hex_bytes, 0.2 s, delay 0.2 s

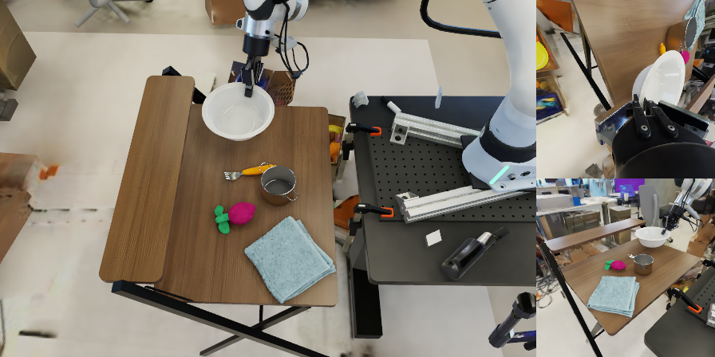R -57 968 906, -17 83 -53, -27 -55 -79, 12. Camera 1057, 0 85 53, 100 0 0

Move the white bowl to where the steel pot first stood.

9AF7F07E7800800800FF4
